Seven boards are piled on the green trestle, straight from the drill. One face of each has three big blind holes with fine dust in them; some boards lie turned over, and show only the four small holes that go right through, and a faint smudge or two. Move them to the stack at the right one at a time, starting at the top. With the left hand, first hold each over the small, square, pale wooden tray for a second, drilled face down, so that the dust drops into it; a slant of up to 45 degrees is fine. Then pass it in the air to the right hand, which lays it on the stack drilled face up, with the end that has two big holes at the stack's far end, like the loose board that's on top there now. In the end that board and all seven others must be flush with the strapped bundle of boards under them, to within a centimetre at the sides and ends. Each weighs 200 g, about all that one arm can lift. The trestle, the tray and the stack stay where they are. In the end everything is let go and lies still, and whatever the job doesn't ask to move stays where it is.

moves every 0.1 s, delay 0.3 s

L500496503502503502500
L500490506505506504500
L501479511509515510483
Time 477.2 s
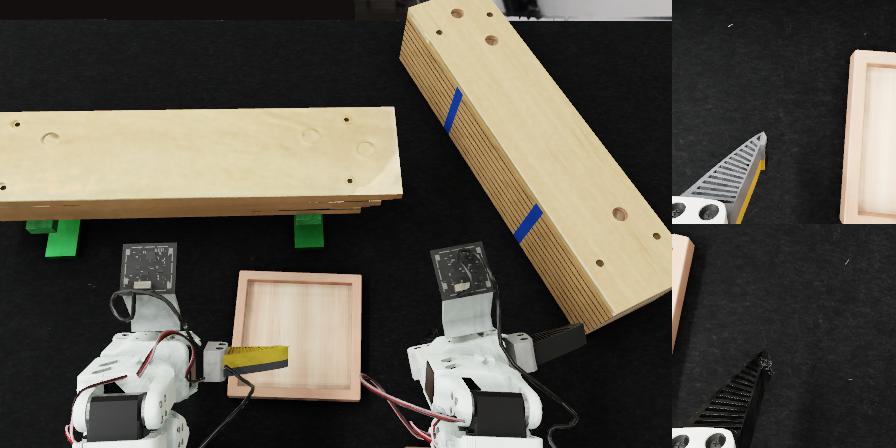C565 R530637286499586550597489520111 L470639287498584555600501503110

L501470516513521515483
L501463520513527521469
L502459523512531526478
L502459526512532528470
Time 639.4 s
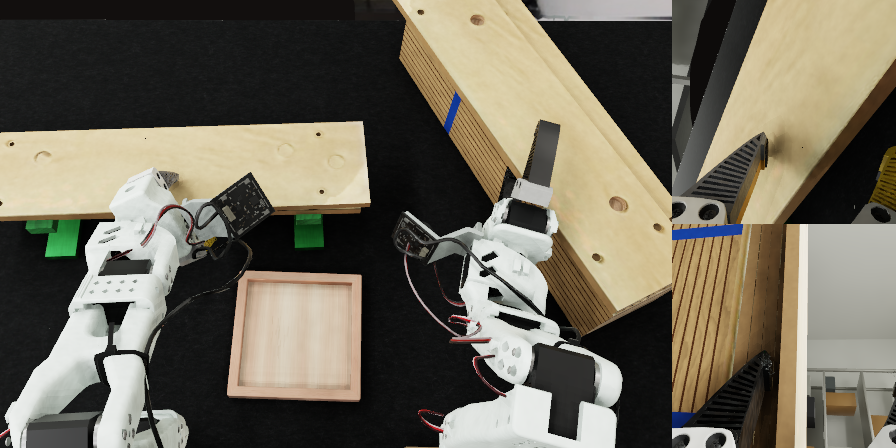C565 R546616321525514596508401512062 L466629319497560580545572448057

R489514499494496505500 L501508482502500500500
R486514499494496507500 L502506482503500500500
R480514500494493509500 L501502485505500500494
R477514500494492509500 L501497489508500501494
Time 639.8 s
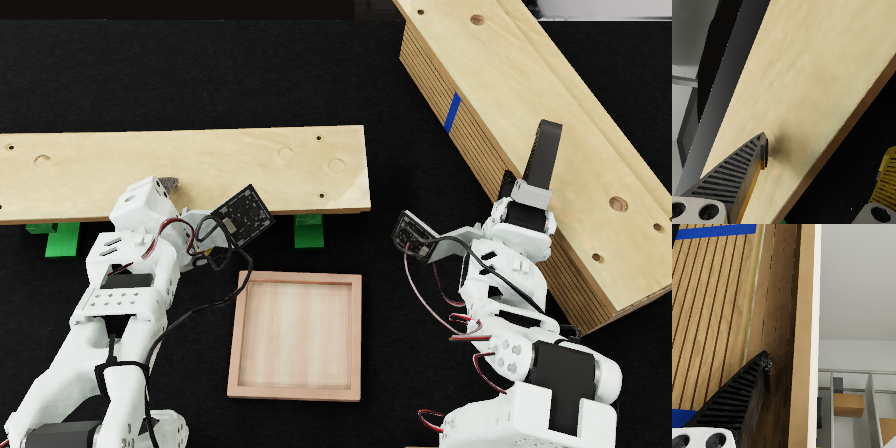C565 R546618322524518595510402516070 L466629317496556583545575451057

R482513502494496520490 L500491497510500501488
R488511504495500531490 L499485507513500501491
R491503507496503538478 L500484508514500501489
R491495509498504543483 L500482508515500501493
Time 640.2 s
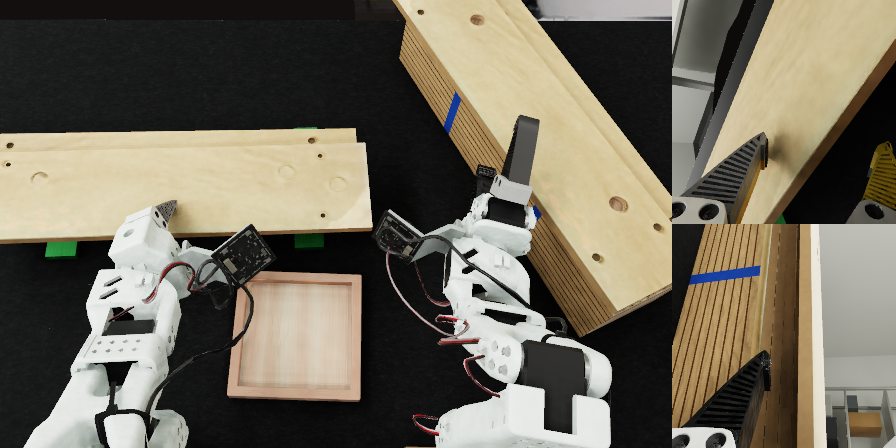C565 R539618323515518597521403515068 L466629312496548587544579458051

R492494508498505543475 L499483508512500501495
R491497506496505544483 L499484508509500501500
R491502503493506543485 L500484508509500501500
R491505501490506543493 L500484508509500501500
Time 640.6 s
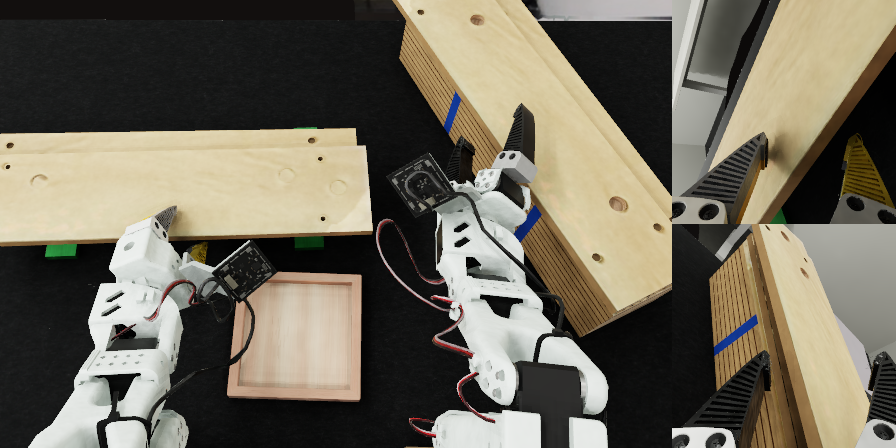C565 R536614327508520598571430508044 L466629311496542590544582463039

R491509498489506537500 L499484508509500501500
R493512497489506531500 L499484508509500501500
R495516496489504521500 L500486507508500501500
R496516496490502512500 L500490505505500500500
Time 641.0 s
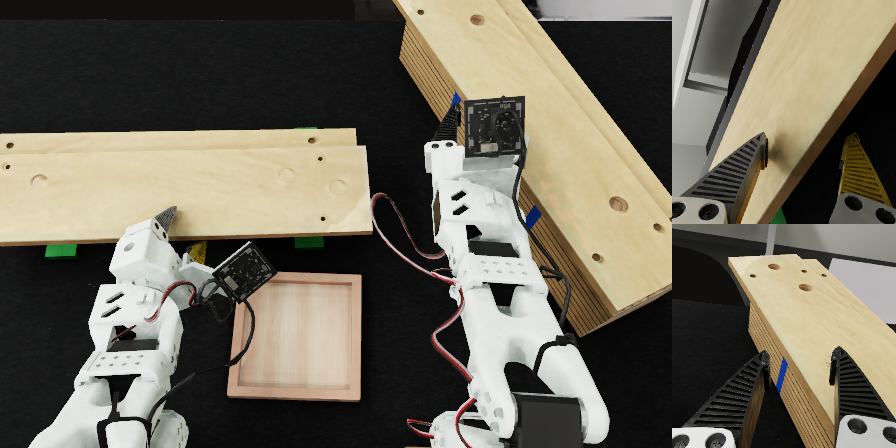C565 R533610330503524597599487500027 L466629311496542591544582464038

R496515496491501506500 L500492504504500500500
R497514497492500503500 L500494503503500500500
R497514497493499502500 L500496502
R497515497492499501500 L500498501
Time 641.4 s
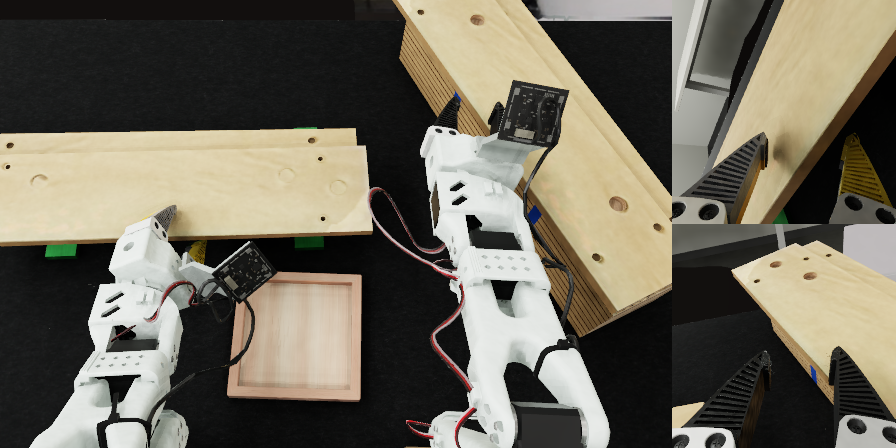C565 R531610329502529596599513494027 L466629312496541591543583465038

R497515497492499501500 L500498501
R497515496492499501500
R498510497495500501500
R499507498497500501500
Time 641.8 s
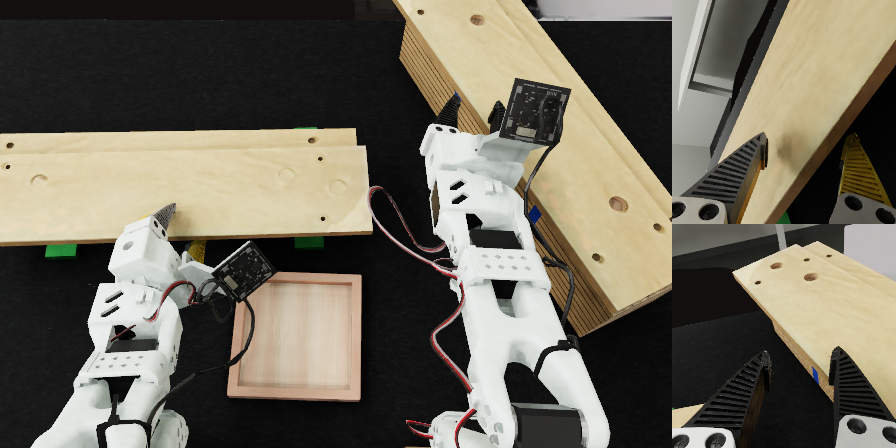C565 R531610329501529596599514494027 L466628312496540591543583465038

R500506499
R500504499
R500503499
hold
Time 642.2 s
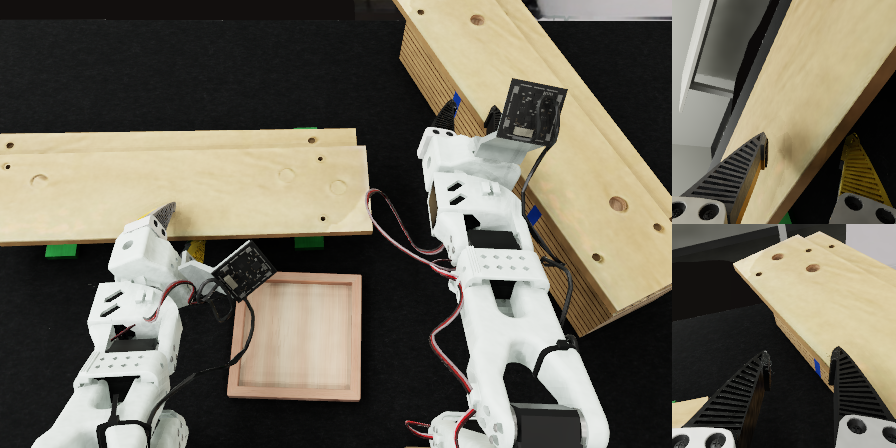C565 R531611329501532595599514494027 L466628312496540592543583466038

hold
hold
L500500498504500500490
L500500496507500501490
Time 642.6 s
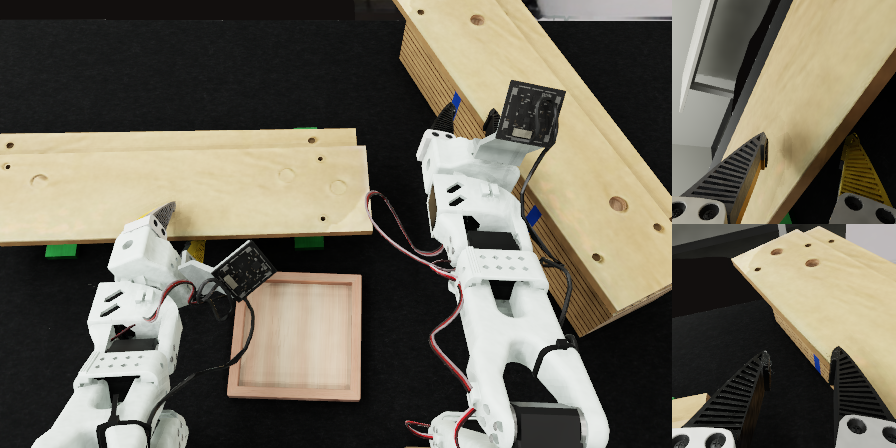C565 R531612329501533594599514494027 L466628312496540592543583466038

L500504497506500501483
L500504501506500500487
L500503501503500500474
L500502499500500500480
L500501499500500500487
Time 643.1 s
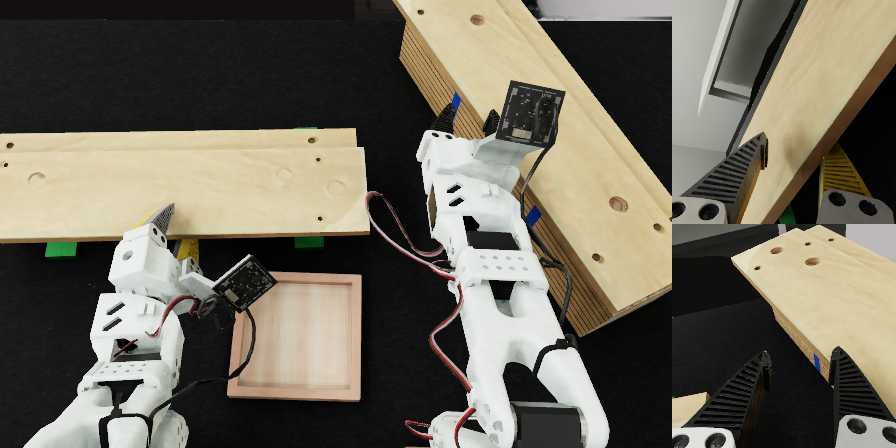C565 R531612329501533594599515494027 L466627311496531595543587474026

L500503499499500500488
L500502499499500500488
L500500499500500500488
L500500500501500500490
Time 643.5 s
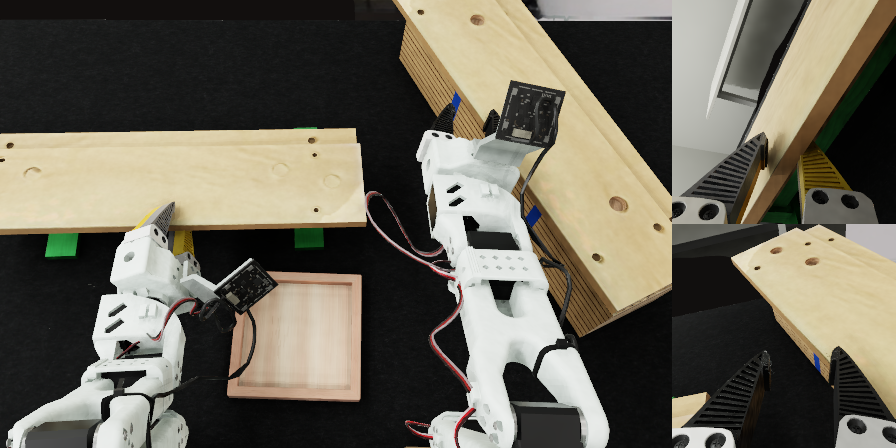C565 R531612329501533594599515494027 L466627312496527596541588477013

L500500500501500500490
L500494501505500501490
L499491501508500501490
L498482501511499501490
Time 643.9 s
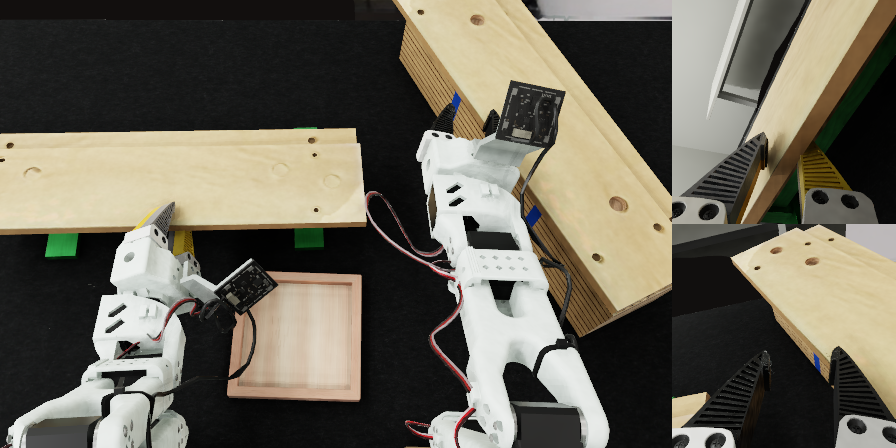C565 R531612329501533594599515494027 L466627312496527596541588477013

L496473502514498501490
L493465502515497501490
L492465501512496501489
L493467505510497501490
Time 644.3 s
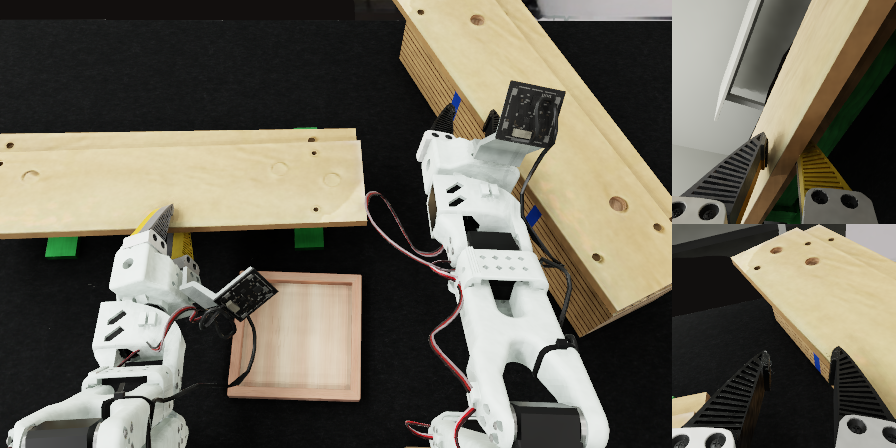C565 R531612329501533594599515494027 L466625311495520598541590484012

L493468510509497501491
L495473514507499501491
L498477515506500501492
L500487512503501500492
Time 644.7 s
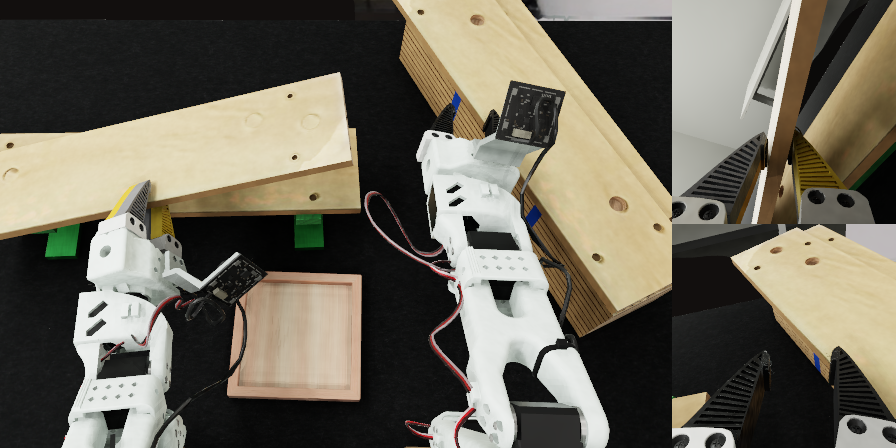C565 R531612329501533594599515494027 L463615313490511599541591494009

L500490508504500500492
L500491504504500501492
L500492502504500501492
L500491502504500500492
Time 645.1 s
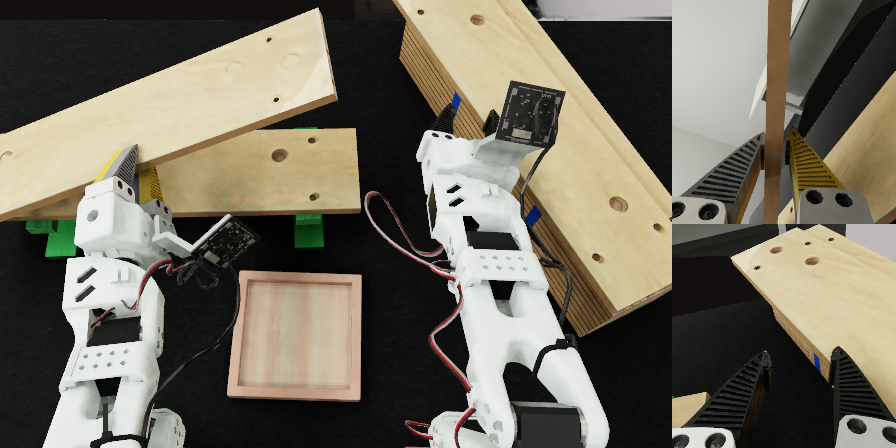C565 R531612329501533594599515494027 L462610317489508599541591497008

L501492502504500500492
L501492502504500501492
L500492502504500500492
L500494501
L500496501
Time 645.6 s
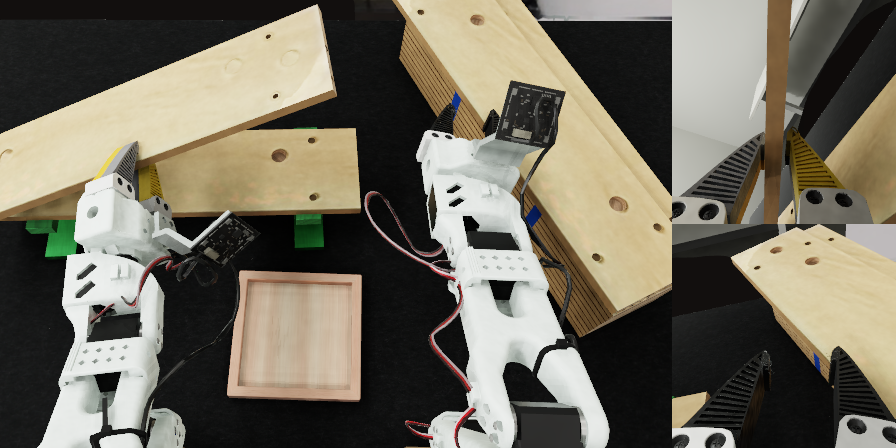C565 R531612329501533594599515494027 L462610318489508599541591497008

L500498500
hold
hold
hold
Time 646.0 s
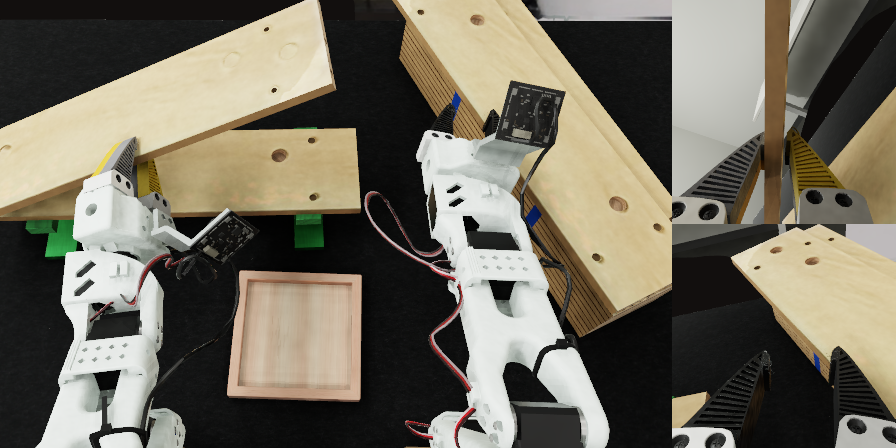C565 R531612329501533594599515494027 L462609318489506599540591499008

R500503499498500500500 L505496500500502500493
R501506498496501500500 L510494500500505500493
R502512497494501500500 L523487498500510499493
R503514496493501501500 L534482496499515499493
R506509499496502501500 L542475488501519498493
R509503503499503500500 L545471480501521497493
R510500505500504500500 L542472470500522496493
